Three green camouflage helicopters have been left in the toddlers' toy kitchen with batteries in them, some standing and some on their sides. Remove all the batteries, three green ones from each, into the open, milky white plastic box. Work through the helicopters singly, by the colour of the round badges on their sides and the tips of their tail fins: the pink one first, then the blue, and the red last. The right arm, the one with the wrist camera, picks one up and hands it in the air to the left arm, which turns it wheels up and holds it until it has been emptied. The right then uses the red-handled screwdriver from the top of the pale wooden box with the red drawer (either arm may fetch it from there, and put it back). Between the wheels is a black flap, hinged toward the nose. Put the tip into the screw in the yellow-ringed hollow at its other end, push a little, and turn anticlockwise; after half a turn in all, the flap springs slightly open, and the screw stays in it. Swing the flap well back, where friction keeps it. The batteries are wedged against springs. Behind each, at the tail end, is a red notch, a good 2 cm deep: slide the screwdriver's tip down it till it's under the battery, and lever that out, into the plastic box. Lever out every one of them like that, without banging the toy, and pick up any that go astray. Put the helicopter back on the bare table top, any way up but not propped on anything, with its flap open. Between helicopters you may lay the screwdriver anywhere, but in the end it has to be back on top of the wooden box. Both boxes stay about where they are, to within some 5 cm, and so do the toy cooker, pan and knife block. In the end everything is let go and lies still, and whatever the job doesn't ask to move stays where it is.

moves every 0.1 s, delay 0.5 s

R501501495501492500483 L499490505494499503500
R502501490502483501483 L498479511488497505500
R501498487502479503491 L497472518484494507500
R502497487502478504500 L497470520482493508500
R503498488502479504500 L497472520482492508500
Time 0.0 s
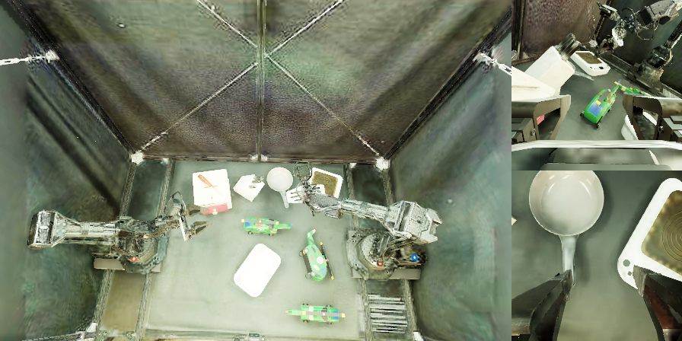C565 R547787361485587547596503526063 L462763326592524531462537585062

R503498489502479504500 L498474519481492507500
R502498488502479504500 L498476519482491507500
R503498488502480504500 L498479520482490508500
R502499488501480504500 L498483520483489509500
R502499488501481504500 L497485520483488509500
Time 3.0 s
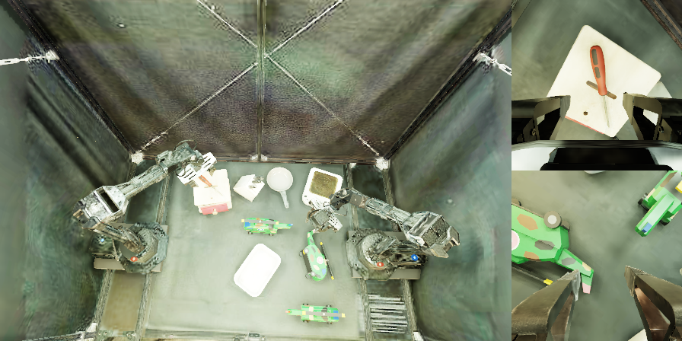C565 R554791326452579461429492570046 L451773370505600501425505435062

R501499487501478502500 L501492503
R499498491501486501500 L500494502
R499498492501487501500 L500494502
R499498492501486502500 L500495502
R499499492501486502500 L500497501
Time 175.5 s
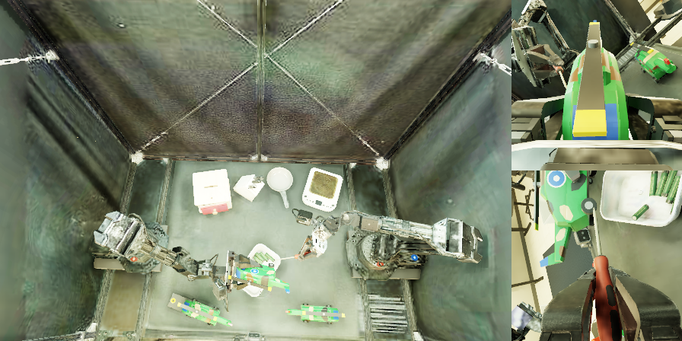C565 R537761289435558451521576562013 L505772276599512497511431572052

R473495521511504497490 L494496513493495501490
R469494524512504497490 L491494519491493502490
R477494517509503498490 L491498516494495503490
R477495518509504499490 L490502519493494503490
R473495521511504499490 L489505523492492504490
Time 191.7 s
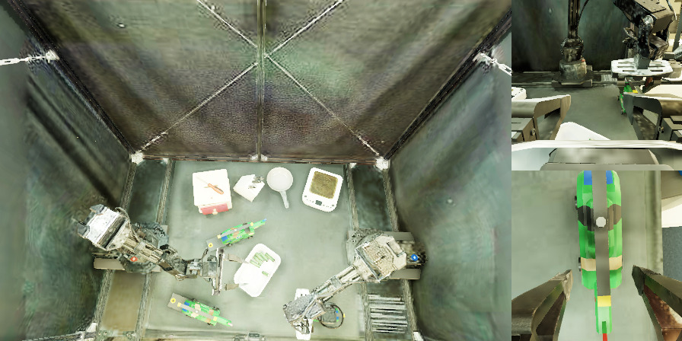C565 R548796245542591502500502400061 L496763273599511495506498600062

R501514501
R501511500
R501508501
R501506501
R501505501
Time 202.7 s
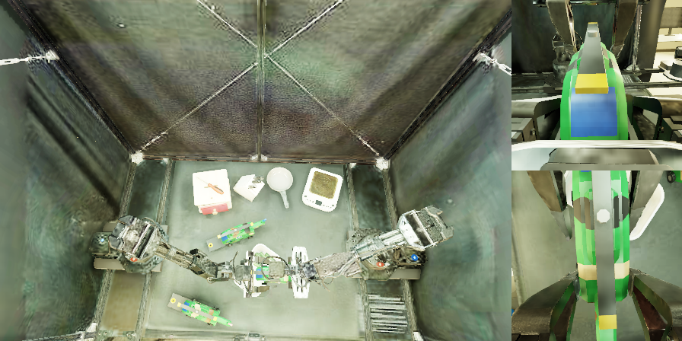C565 R530764278467595497498502600044 L522769272599513495505496600062

L500498501
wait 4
L500499500500500500460
L500499500500500500460
L500499500500500500460
L500499500500500500460
L500499500500500500460
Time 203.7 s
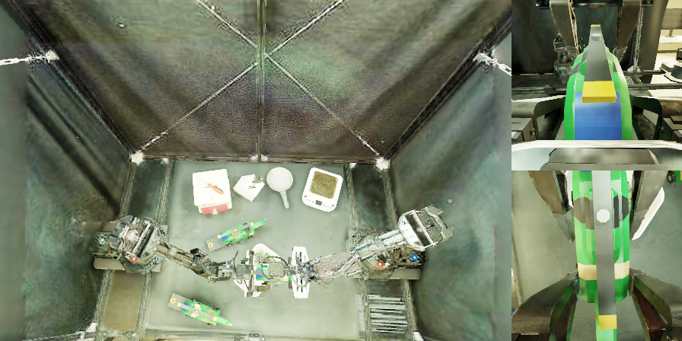C565 R530764278467595497498502600044 L523768273599513496505496600062

R500500500500500500519
R500500500500500500519
R500500500500500500516
L500498500
hold
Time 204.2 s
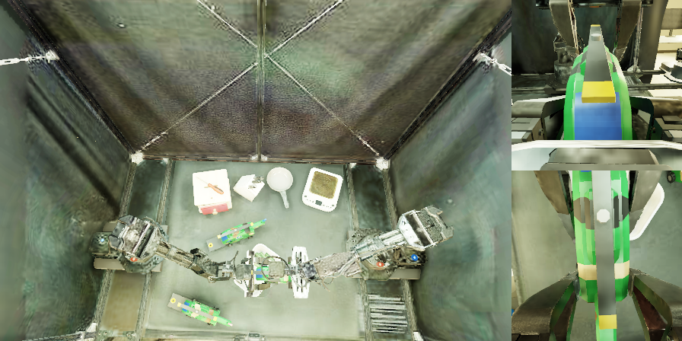C565 R530764278467595497498502600044 L523768273599513496505496600052

hold
hold
R505487500
R510474500
R512464502
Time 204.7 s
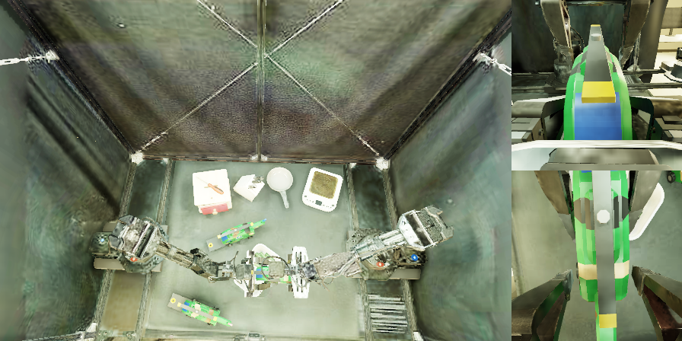C565 R530764278467594497498502600061 L523768273599513496505496600052

R512461501
R509470501500500500500
R499474509500501502500 L493501500
R490474516501502504500 L487502501
R486475520501504504500 L484502500
R481481526502505504500 L481502499499501500490
R477486529502505505500 L477503498
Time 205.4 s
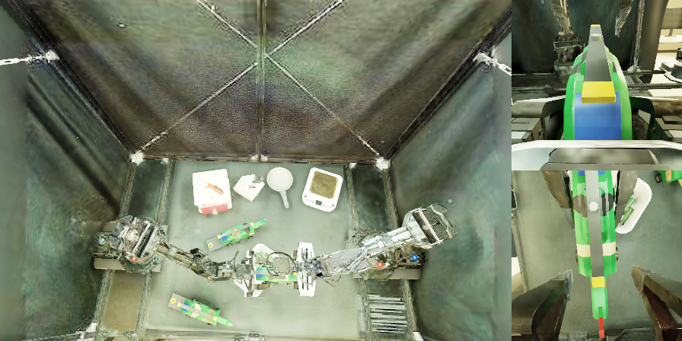C565 R533752279467594498499502600061 L523768273599513496505496600052

R473490532502506505500 L474503496
R479494524502504504500 L480504496
R479496524502504504500 L481504496
R476497527502504504500 L479504498499501500490
R471496533502506505500 L476505499
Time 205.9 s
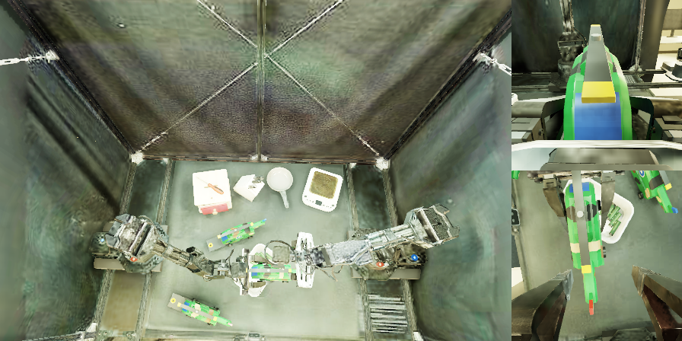C565 R528742286461592500503501600061 L518768275599512497504496600052

R479498526502505504500 L482505497
R479500525502504504500 L489505497514502500490
R475502527502504505500 L494505497528503500490
R471501534502506506500 L496505497535504500490
R478502526502505504500 L497505497525504500490
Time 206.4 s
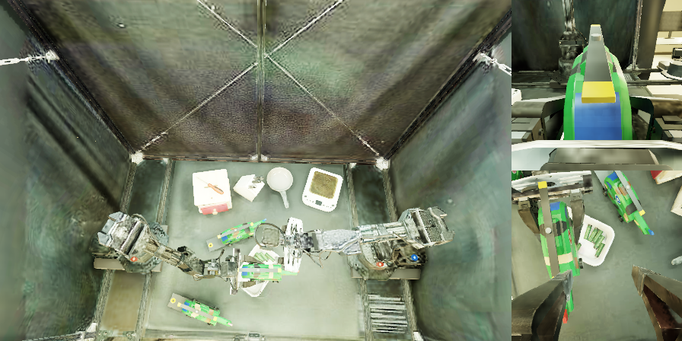C565 R517738297454589505510499600061 L509769275599511496504497600052

R479503525502504504500 L497505497525504500490
R476505527502504505500 L497506497531504500490
R472506533502506506500 L497506498536504500490
R479505526502505505500 L497507498526503501490
R480506526502504505500 L497507498525502501490
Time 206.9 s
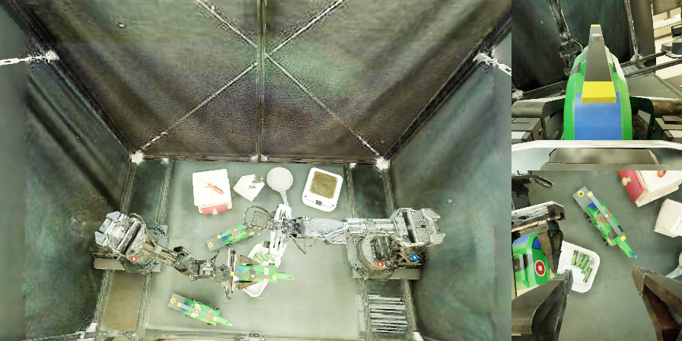C565 R507738309448585511518498598061 L506770275599510496507467594052

R477508527501505505500 L497507498530503501490
R473510533501506506500 L497508497535504501490
R480507526501505505500 L497508496525503501490
R480508525502505505482 L497509497525503501490
R478510526502505506482 L497509497531504501490
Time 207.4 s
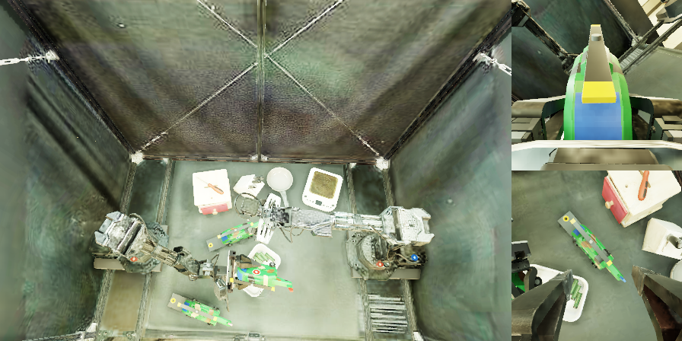C565 R497740320443580517524496597061 L506770276599509497509428569052

R475513531502505506490 L497509497535504501490
R482509526501504505500 L497510497525503502490
R482510526501505505500 L497510497525503502490
R479513526501505506500 L498510498530503501490
R476516530502505506500 L497511498535504501490
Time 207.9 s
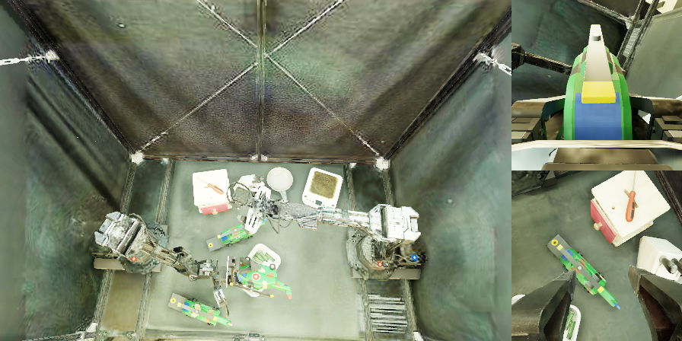C565 R487744330439576523530496595049 L506771278600509497509405528052

R483511524502504505500 L497511498525503502490
R483513524501504505500 L497511497525503502490
R480515525501505505500 L497511498531503502490
R477519529502506506500 L498511499535503501490
R484512523502504505500 L497512499525502502490
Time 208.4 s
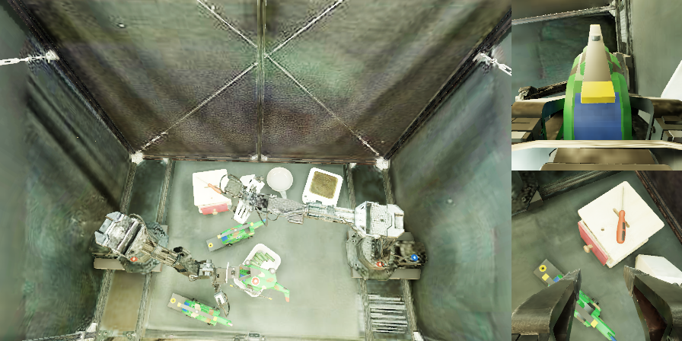C565 R477751341435570528537496593044 L506770280600508497507402479052

R485513523502503504500 L497512499525503502490
R483514524502504505500 L497511499529503502490
R483517525501505505500 L497511499530503502490
R485513522501504505500 L498511500525502502490
R489510519501503504500 L498510500514501502490
